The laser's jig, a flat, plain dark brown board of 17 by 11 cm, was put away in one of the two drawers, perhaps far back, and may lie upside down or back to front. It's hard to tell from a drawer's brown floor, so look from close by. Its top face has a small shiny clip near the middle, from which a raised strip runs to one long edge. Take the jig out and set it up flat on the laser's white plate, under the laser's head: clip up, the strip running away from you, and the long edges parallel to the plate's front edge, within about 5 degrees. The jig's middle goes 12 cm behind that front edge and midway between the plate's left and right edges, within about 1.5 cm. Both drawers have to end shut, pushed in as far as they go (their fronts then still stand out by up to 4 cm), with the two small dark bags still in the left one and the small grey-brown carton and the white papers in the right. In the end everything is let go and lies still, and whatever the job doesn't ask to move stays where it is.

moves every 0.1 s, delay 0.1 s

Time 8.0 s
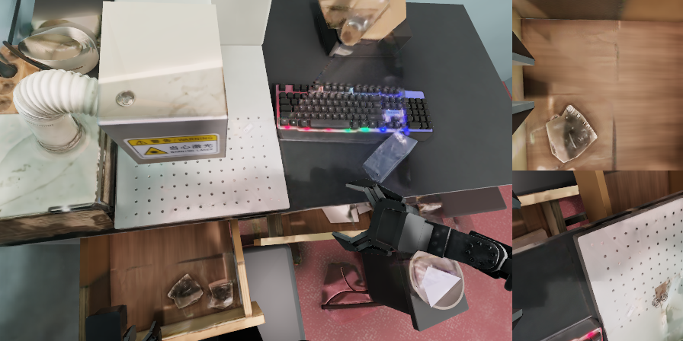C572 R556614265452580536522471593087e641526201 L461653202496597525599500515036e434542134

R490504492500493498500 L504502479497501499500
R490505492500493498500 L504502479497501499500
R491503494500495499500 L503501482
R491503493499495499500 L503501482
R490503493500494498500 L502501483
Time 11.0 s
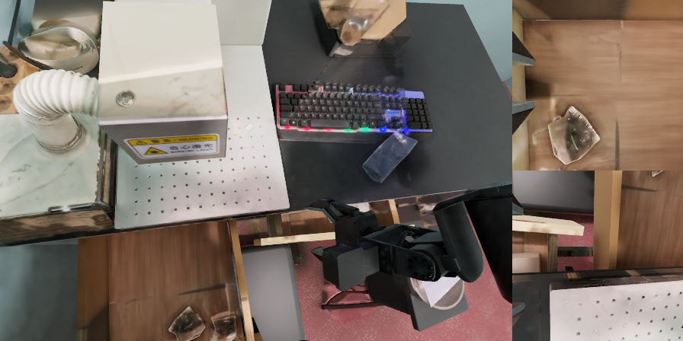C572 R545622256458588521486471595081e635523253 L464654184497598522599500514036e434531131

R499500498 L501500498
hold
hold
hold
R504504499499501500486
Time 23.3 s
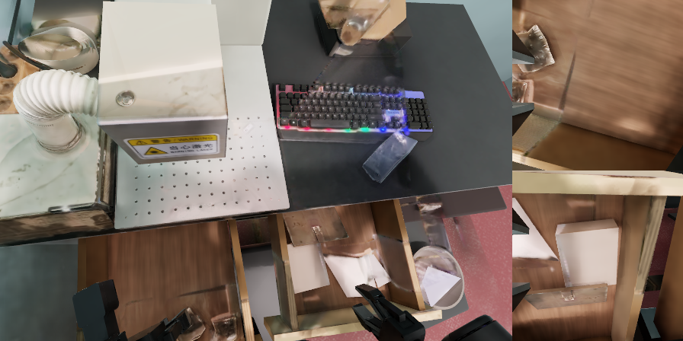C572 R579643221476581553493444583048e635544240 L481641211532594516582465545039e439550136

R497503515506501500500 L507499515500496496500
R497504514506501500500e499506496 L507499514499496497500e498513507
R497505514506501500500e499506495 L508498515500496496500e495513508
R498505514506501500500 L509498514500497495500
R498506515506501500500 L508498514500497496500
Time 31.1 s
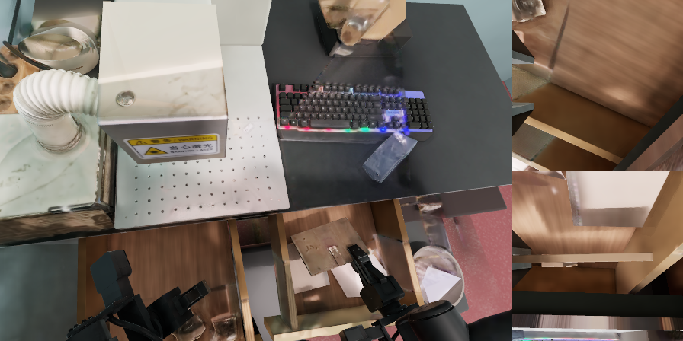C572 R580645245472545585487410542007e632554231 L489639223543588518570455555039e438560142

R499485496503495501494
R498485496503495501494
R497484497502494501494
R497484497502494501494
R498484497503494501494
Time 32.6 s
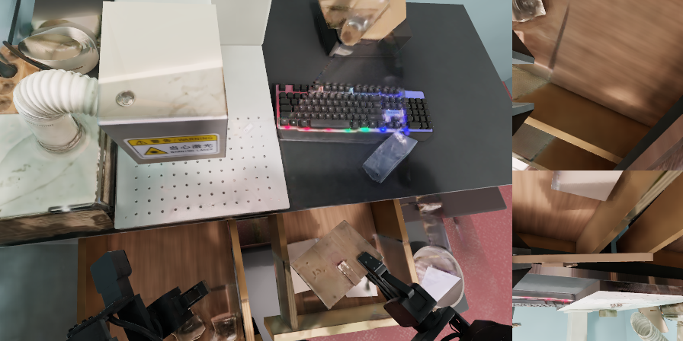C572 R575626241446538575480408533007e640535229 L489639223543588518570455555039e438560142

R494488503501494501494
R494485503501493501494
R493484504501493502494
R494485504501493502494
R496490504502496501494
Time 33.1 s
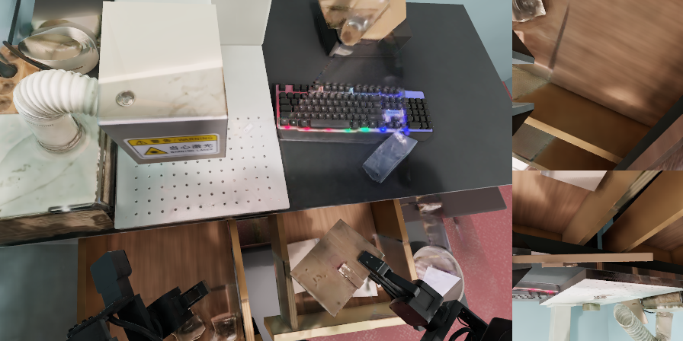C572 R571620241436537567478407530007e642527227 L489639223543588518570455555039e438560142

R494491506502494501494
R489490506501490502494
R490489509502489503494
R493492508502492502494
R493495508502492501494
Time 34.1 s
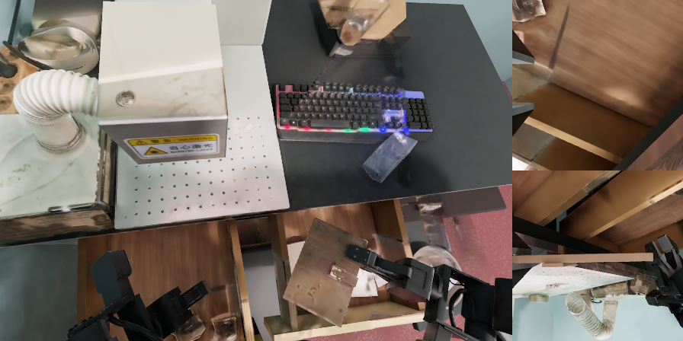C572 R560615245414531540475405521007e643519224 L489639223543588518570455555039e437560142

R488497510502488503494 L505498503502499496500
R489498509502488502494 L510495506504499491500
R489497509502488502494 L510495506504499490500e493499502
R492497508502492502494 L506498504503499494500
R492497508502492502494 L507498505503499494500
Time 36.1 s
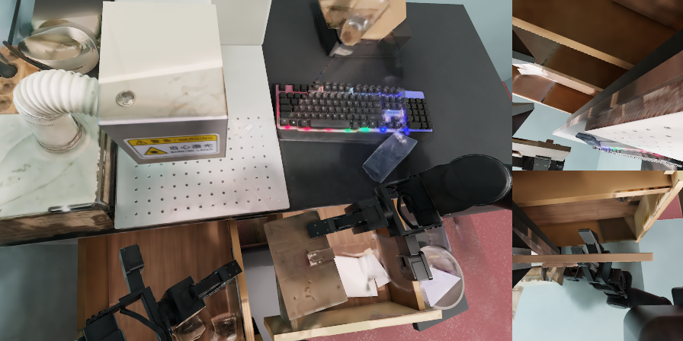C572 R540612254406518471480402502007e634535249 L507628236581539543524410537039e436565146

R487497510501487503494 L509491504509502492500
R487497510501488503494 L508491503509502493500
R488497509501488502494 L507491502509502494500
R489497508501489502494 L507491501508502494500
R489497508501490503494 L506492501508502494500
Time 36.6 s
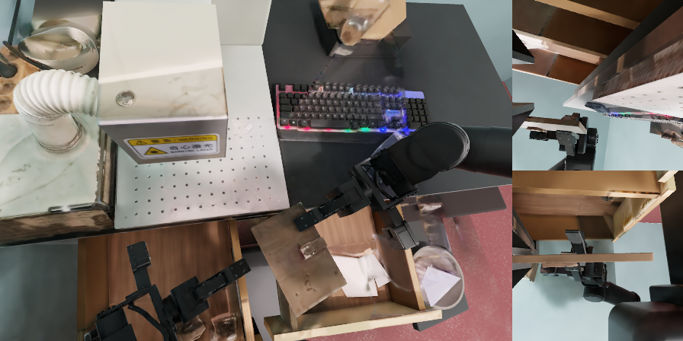C572 R534611257414515451484401497007e625540260 L511622237586521546513403520039e435567149

R491498507501492502494 L504493501507501495500
R492498507501493502494 L504494501506501496500
R493497506501493502494 L504494500505501496500
R493498505501493502494 L503494500505501497500
R493498505500494502494 L503495500504501497500
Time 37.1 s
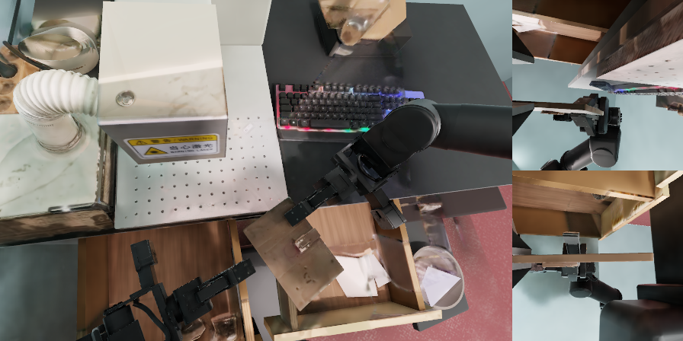C572 R530611259422514439487401494007e618543268 L513618238588508546505401509039e434568150

R494498505500495501494 L503495500504501497500
R495498504500495501494 L502496500504501497500
R497498503500496501494 L502497500503501498500
R497499503500497501494 L502498500503501499500
R497499503500496501494 L502497500503501498500
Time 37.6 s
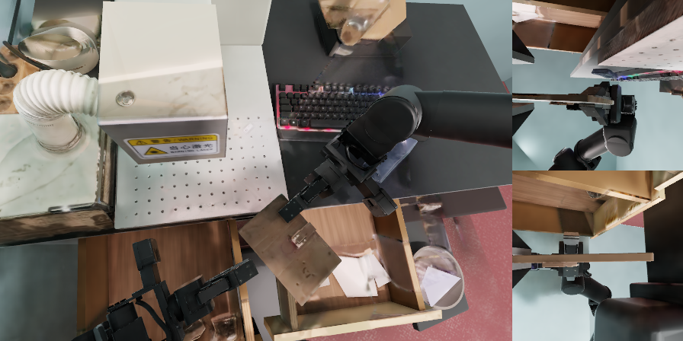C572 R528610260427512433489401493007e612544273 L514616238589501545501400502039e434569151

R495499503500496501494 L502497500503501497500
R495498504500496501494 L502497501503501498500
R496498504500496501494 L502497501503500498500
R496498504501496501494 L502496500503500497500
R496499503500496501494 L503496500503501497500
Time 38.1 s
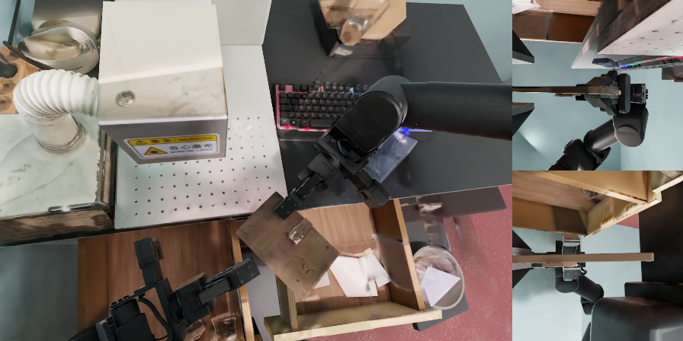C572 R526610261432512428491401492007e607544276 L515614238590494544496400496039e434571153

R496499503500496501494 L503496501504501498500
R496499503500495501494 L502496501504500498500
R498498502 L501498500
R499499502
hold
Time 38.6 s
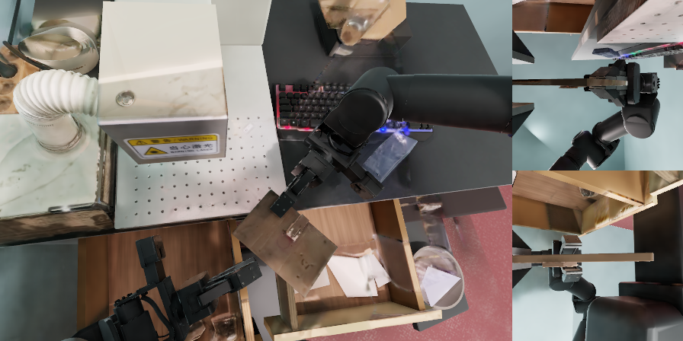C572 R525610262436511424492401492007e604545278 L516612238590490543493401492039e434571153

hold
hold
hold
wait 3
L506500502500500500492
L511499505500500500492
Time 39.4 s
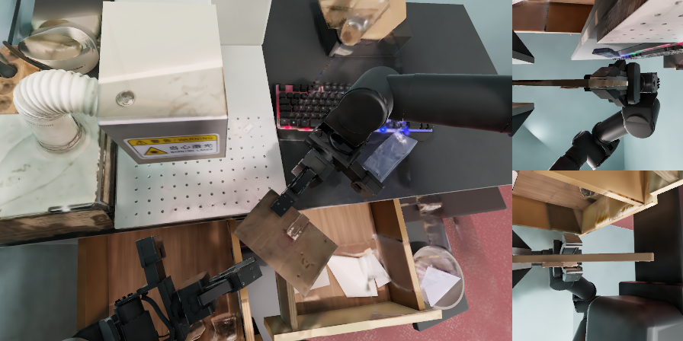C572 R525610262436511424493401492007e603545279 L516613239590490543493401492038e435572154

L514498506500500500494
L514499506
L509499503
L509499503500500499490
L511500504499499500490
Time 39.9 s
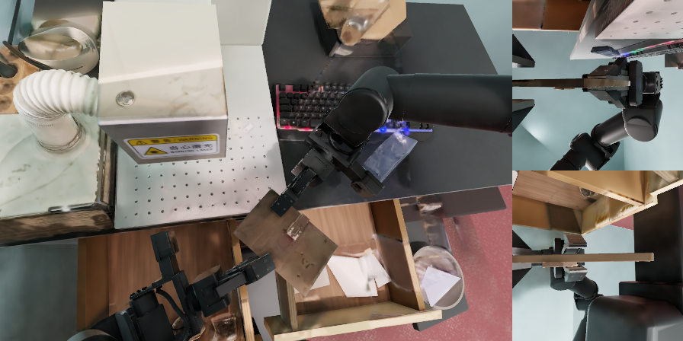C572 R525610262436511424493401492007e603545279 L522612241590490543493401491030e439574155

L514499506499499500493
L514498506
L509499504
L503499501500500499477
L500500500500500500477e495501502
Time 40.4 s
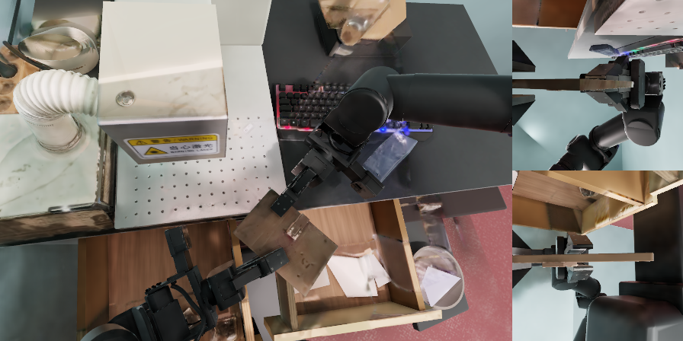C572 R525610262436511424493401492007e603545279 L527612243589490544492401492014e442576156

L500500500500500500487e495500502
L500500499500500500494
L500500499500500500494
L500500499500500500494
R500499499500500500522
R500499499500500500522
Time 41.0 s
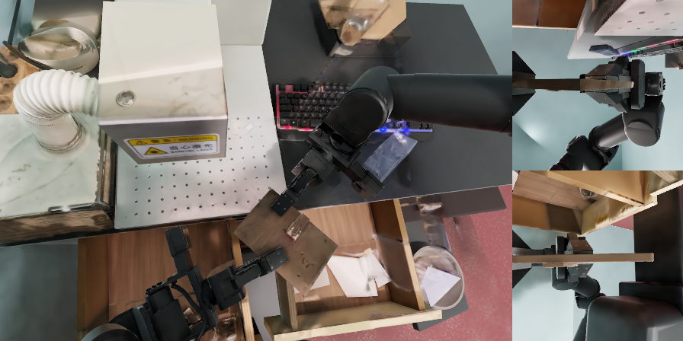C572 R525610262436511424493401492009e604545279 L527612243589490544493401492007e441576156

R500500500500500500518
R500501500500501500505
hold
hold
hold
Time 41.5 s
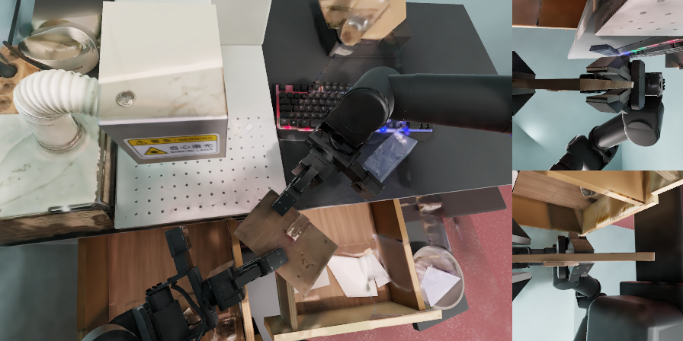C572 R525610262435511425493401492027e604544278 L527612243589490544493401492007e441576156

R504499504
R508499508
R511499512
R511499512
R511499513
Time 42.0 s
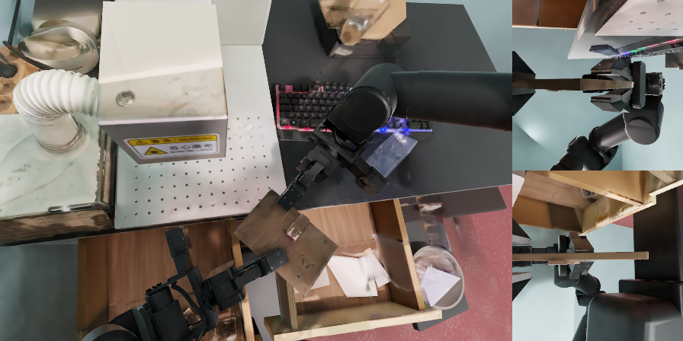C572 R528609266435510424493401492027e604544279 L527612243589490544493401492007e441576156

R511500512 Le494501503
R511500512 Le494501504
R509500510
R511501504502501498507 L496501503500498500494
R513502498504503497507 L493501506499496500494
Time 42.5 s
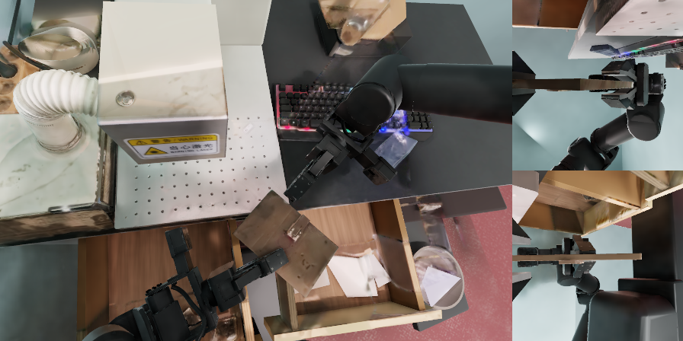C572 R533609270435512425492401491029e606542278 L527612243589490545493401492007e440575156

R514502495504504497505 L492502506498495501494
R514501495503503497500 L492501505498494501494
R513501496503503497500 L492500506498494501494
R513501495503503497500 L492501506498494500494
R512501495503503497500 L492501505499495500494
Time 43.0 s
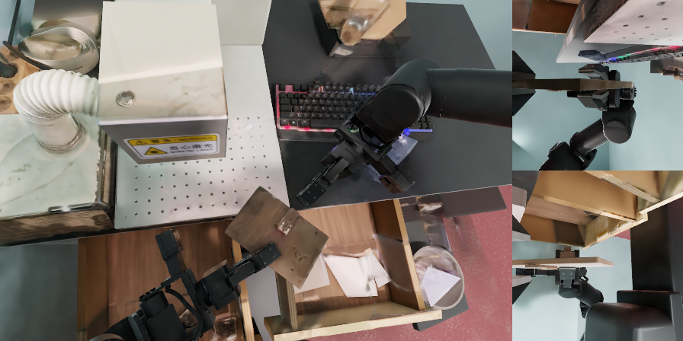C572 R540610267432520430485402486034e614539274 L523612246585493553495400494007e441574153

R510502494503503497508 L492501504498495501494
R509503492503504497508 L492501505498494501494
R510503490503504497506 L491501506498494500494e496496497
R510504489503504496500 L491502506498494500494e495496498
R510504488503504496500 L492502504498495501494
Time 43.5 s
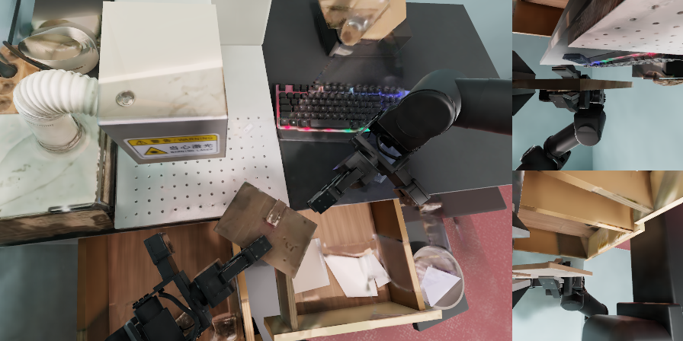C572 R545612264429529436478404481042e621536268 L519613249579495561496400497007e442572151

R510504488503503497500 L493502503498495501494
R507503491502502498500 L494501504499496500494
R502503490502502498510 L494501504499496500494
R500505488502503498510 L493501505498495501494
R501506485502503498507 L492501505498494501494
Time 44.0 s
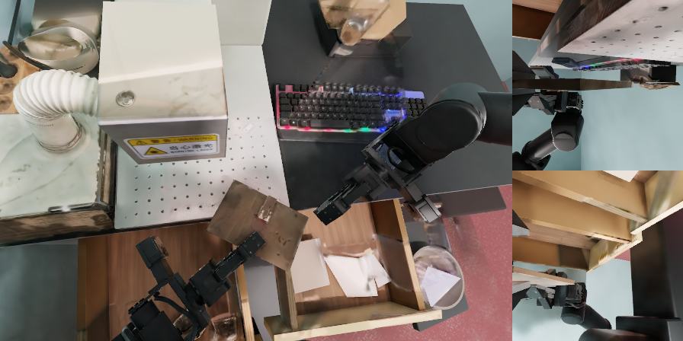C572 R547614260428535441473406477047e627534262 L516614250575497566498400499007e442571149

R501506484502503497500 L492500505499494500494e495497498
R500505484502503497500 L492501505498495500494e493497499
R500506485502503497500 L494502502498496501494
R500506485502503497500 L493501504499495501494
R501504489 L495501503499496500494
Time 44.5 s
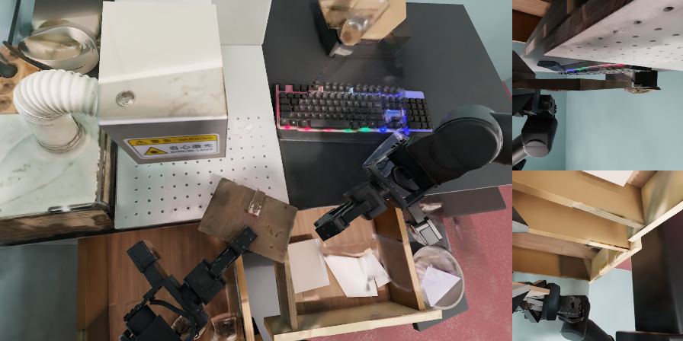C572 R547618252427543447466410474051e631533256 L512614253568500573499400501007e442569148

R500503488501502499511 L495501504499496500494
R499506487502502498511 L493501505498496501494e495499500
R499506484502503497508 L492502506498495501494e494499501
R498505485502503497500 L494501504499496500494
R498505484502503498500 L495501504498496500494
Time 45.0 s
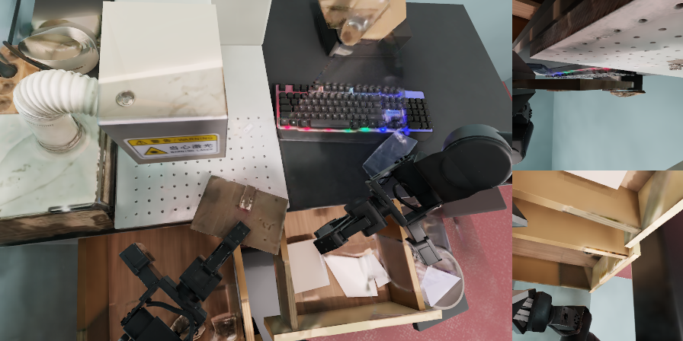C572 R547620247427548452461412472062e634532252 L509615255563502578500400503007e443568147

R498506484502503498500 L494502505498495501494
R499506484501502497500 L493501506499495501494
R499505485501502497500 L493501506498496500494e496500501
R499505485502503498510 L492501507498496500494e494501502
R499505484502503498510 L494500508498496500494
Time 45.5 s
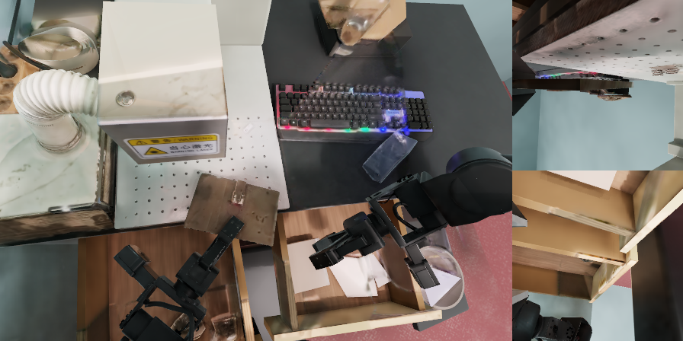C572 R546623240427553458456415470065e636531247 L506616258557506582500400507007e444568146

R499506484502502497508 L494500510498496500494
R498506484502502497500 L494499511498495500494
R498506484502503498500 L493500511498495500494
R499505484501503498500 L493500511498495500494e494503505
R499505484501503497500 L492501511498496500494e491504506
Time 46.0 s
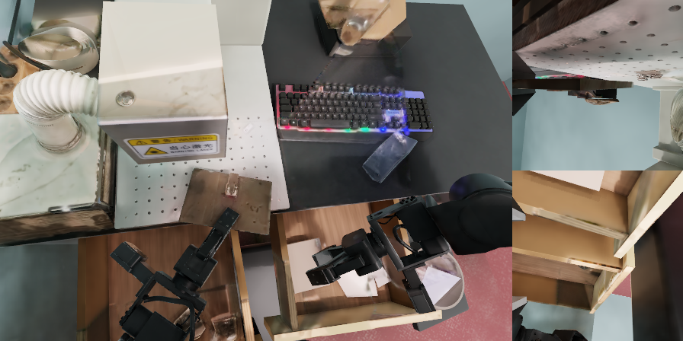C572 R545626234427558463451419468072e638531243 L503616262551509585500401510007e446568147

R499505485502502497500 L495500509498497500494
R498505484502502498509 L494500510498496500494
R497505484502503498509 L493499512498496500494
R498504483501503498507 L492500514498496500494e496505506
R498504482501502498500 L492500514498495500494e495506507
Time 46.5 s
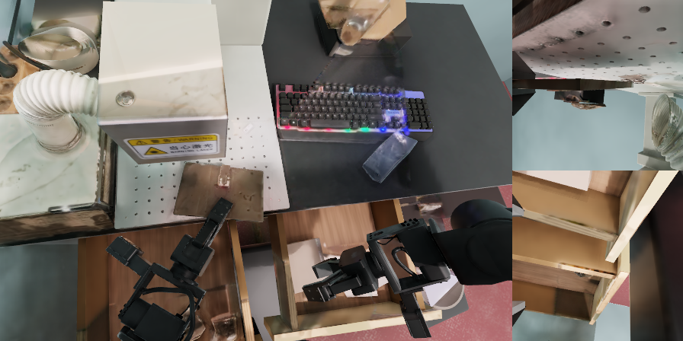C572 R544629227428563470446423467081e639531240 L499617268545513589500401515007e445570148

R497504483502502497500 L495500512498496500494
R497504483501502497500 L495500512497496500494
R497503483501503498500 L494499513497496500494
R497504485501502498500 L494499512498496499494e496506507
R497502484501502499506 L492499513498496500494e494506508
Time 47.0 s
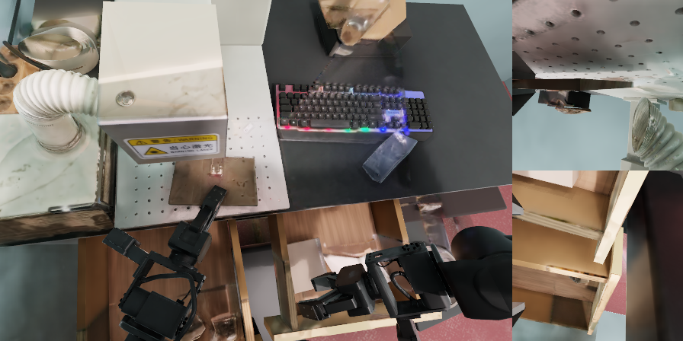C572 R543631221430567475441427466081e639532238 L497617273539517591499402519007e446572151

R495502484501501499506 L495501512498497500494
R496502482500501498500 L494500512498496500494
R495502483500501499500 L494501512497496500494
R495502483500502499500 L493500513498496500494e496507509
R495502483501502499500 L492499514498495500494e493508511
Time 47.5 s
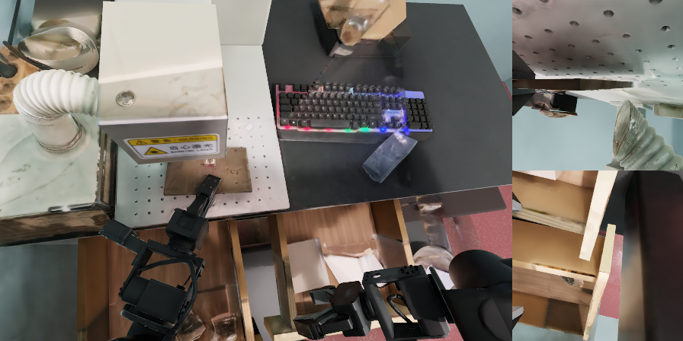C572 R540633214432570480438429466087e639534238 L493618280532521592497403523007e447575154

R495501482501501499500 L495500512498496500494
R495501483500501499500e496508505 L497500511498497499494
R495501484500501499506e496509506 L497500507
R495502486501501498506 L498500502
R495501485 Le488502505
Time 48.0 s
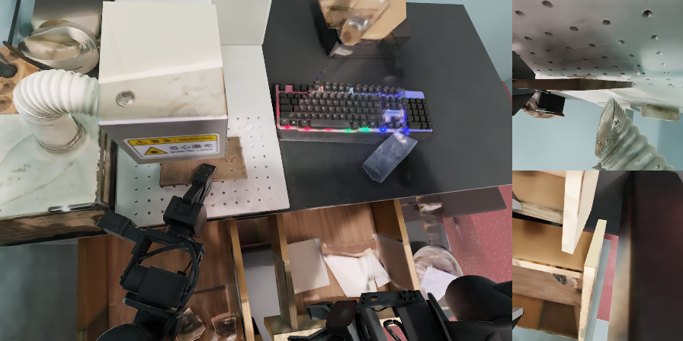C572 R538634207433572483435432465091e637539239 L491617284528523593496403525007e446578157

R494500482500501499500 Le486502506
R495501483501502499500
R495502483501502499500
R496503482500501498500
R496502483500501498500
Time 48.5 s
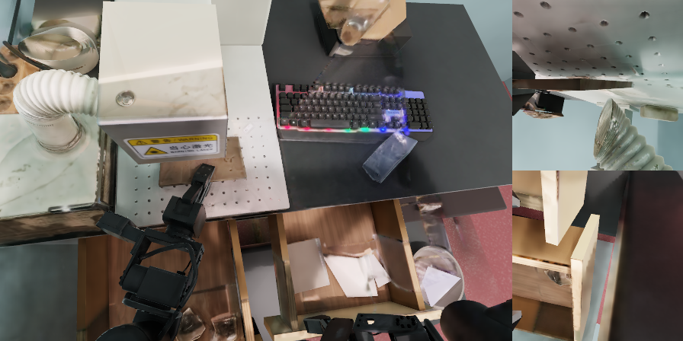C572 R535635200434574487433434466092e635545239 L491618284528523593496403526007e443578158

R496502484501501498506
R496503484501501498506 Le491501505
R495502483500501499505 Le491501505
R496502483500501499500
R496503483501501498500
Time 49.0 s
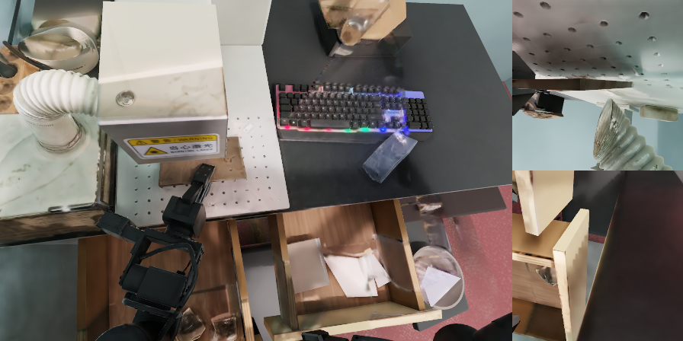C572 R532636194436576490430437466098e632552238 L491618284528524593496403526007e441578159

R496503483501502498500
R495502483
R497502485500501499500
R497507489
R497512491501501499500
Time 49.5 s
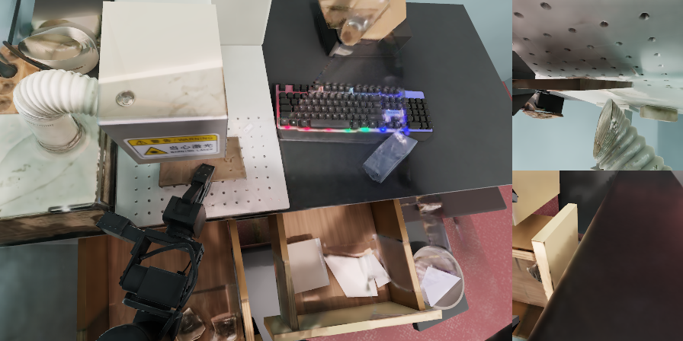C572 R530638187437577493428439467098e628559235 L491618284528524593496403526007e441578159

R498514493
R498513491
R498513492500500499500 Le495501503
R497513492500501499500 Le495501503
R498509495
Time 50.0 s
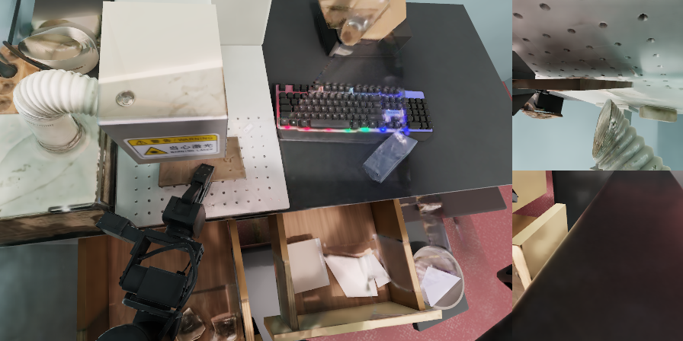C572 R529644184438578495427440467098e624564234 L491618284528524593496403526007e440578159

R500510496e491509503
R500513499e490509505
R500516500
R501516500
R500516500
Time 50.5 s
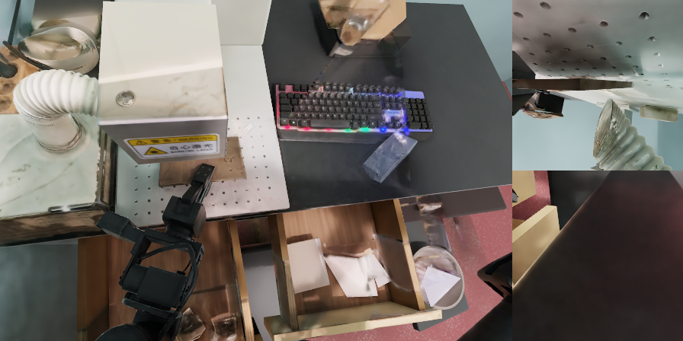C572 R528650183438578495427440467098e620569234 L491618284528524593496403526007e440578160

R500516499
R500515500
R500514499e490508503
R500509499e491507504
R500508499
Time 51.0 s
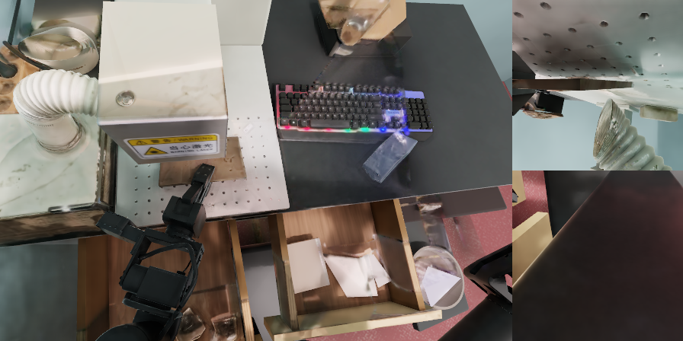C572 R528657182438578495427440467098e617572234 L491618284528524593496403526007e440578160

R501510500
R501511501
R500510500
R500509500
R500508499
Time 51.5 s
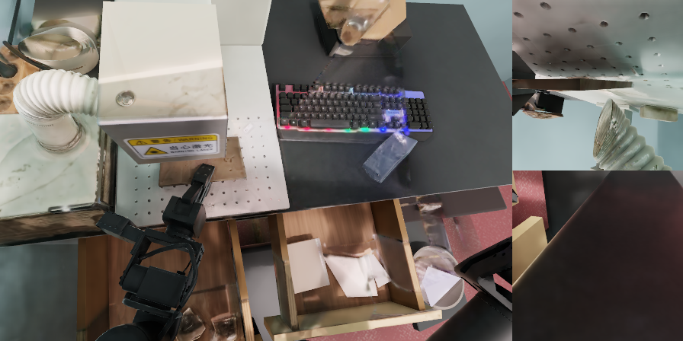C572 R528661182438578495427440467098e615574234 L491618284528524593496403526007e440578160

R500508500e492505503
R500507500e492505504
R500506500
R501506500
R501506500
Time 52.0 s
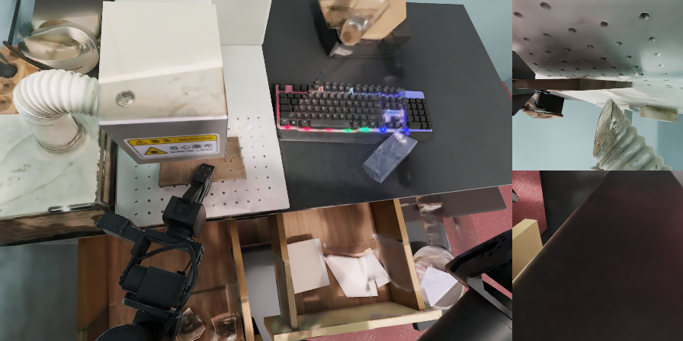C572 R528664182438578495427440467098e612575235 L491618284528524593496403526007e440578160

R501506500
R500505500
R500505500
R500505499
R500506499e493504503
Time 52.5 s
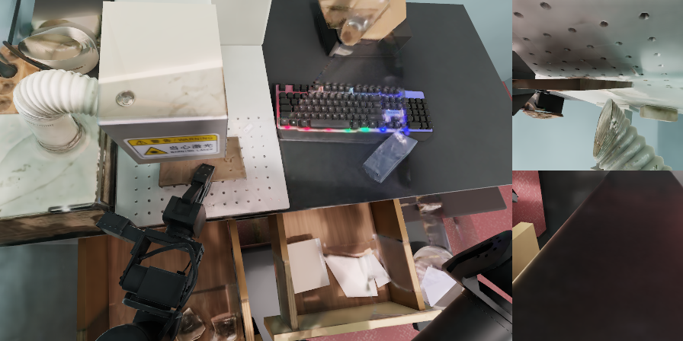C572 R528666182438578495427440467098e611576234 L491618284528524593496403526007e440578160

R500506500e492505504
R501506500
R501504501
R501502500
hold
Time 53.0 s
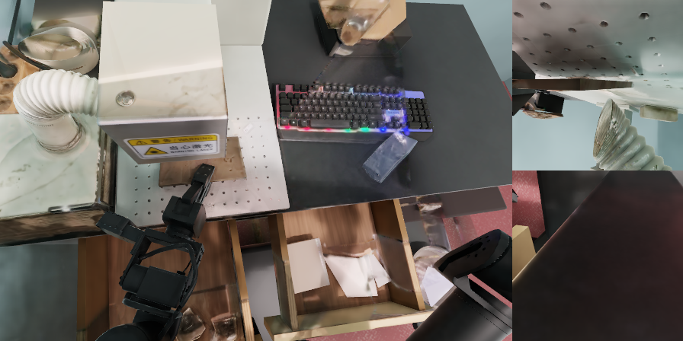C572 R528668182438578495427440467098e609578235 L491618284528524593496403526007e440578160

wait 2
R500501506 L500504502
R499500512 L500508503
R498500515 L500509503
R498500515501500499500 L501503503499501504516
R497499516 L501498503498502508516
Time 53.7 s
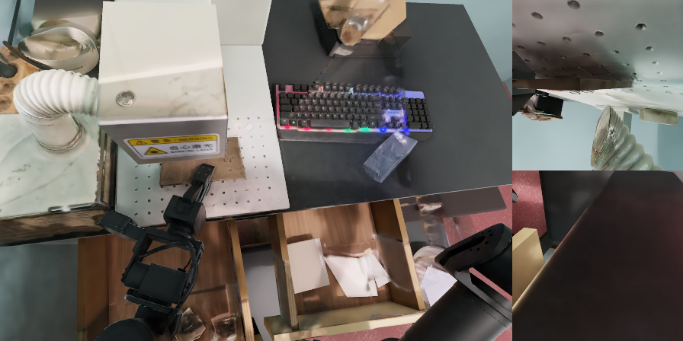C572 R527669186439579494427441467098e610577237 L491620285528525593499404526008e440579161

R497499519501502500500 L501495503498502510513
R496500519502503500500 L501496502499502507500
R496500520503504500500 L501499500498501503507
R495500523503505500500 L501502498497500501507
R495500526503506499500 L501501498497500501505
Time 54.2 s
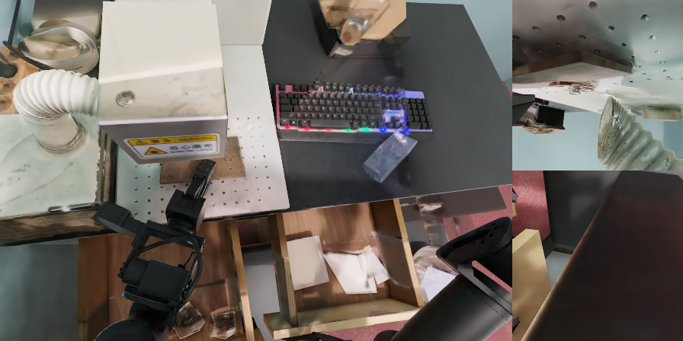C572 R527668190440580496425442469099e610576239 L491619286527531591509405530026e439580162

R495500527503507499500 L501502498497500501500
R494499527503507500500 L501502497497500501500
R494499526503506500500 L501502497497500501500
R495499519503504500500 L501501498
R495499520503505500500 L501501496
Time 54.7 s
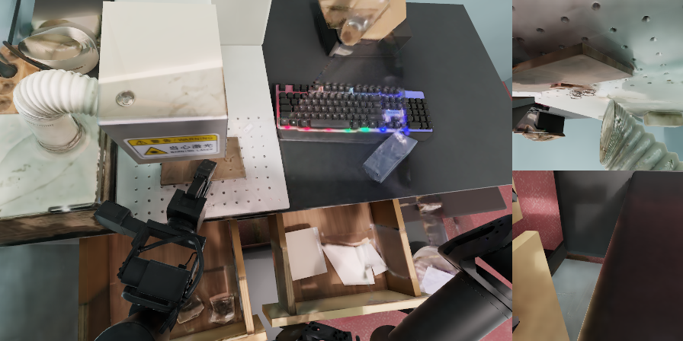C572 R526668198441581503422444473099e611575240 L491619285527535590510406534027e439579162

R495499521503505500500 L501501494
R495499524503506500500 L501501492
R495499524503506499500 L500502492
R495499525503507499500 L500502492
R494499525503507500500 L500502492
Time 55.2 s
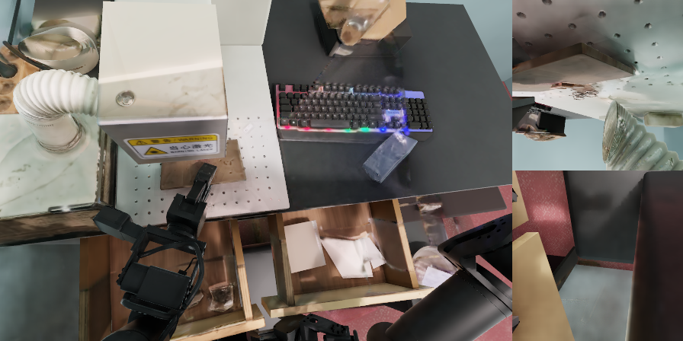C572 R525668204443582509419446478099e611575240 L491619282527535590510406534027e439578160

R495499520502504500500 L501501494
R495498519502504500500 L501501494
R496498520503505500500 L501501493
R495498524503506500500 L500502492
R494498526503507500500 L500502492
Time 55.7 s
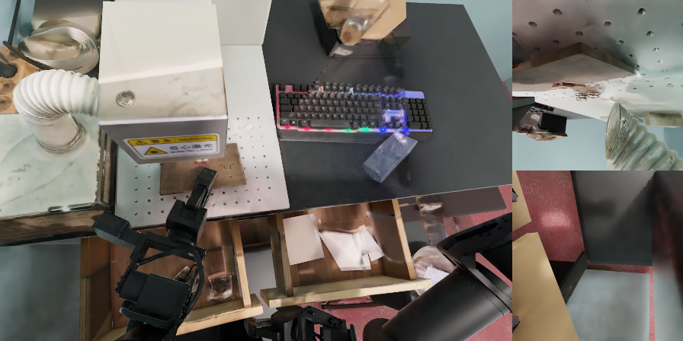C572 R524668211445582515416448483099e610575240 L492619280527535590510406534027e438577158

R495498525503506500500 L500501492
R495498525503506500500 L501501492
R495498519503504500500 L501502494
R495498520503504500500 L501498493500500500513
R495498522503505500500 L500494490501500499513
